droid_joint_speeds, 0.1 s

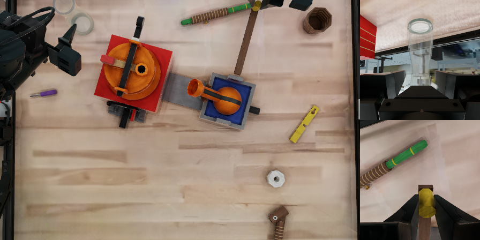R joints -46 127 111 -80 -8 58, 283 -165 103, -16 4 -99, -28 -96 0, 15. L joints 45 61 15 15 -15 -5, 241 270 111, 77 -44 -47, 50 87 1, 52. Camera -4 4 865, 4 1 -100, -1 -100 -1

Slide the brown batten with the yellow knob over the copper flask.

[0.00, 0.00, 0.00, 0.00, 0.00, 0.00, 1.00, -0.01, -0.27, 0.08, -0.37, 0.02, 0.06, 0.33]
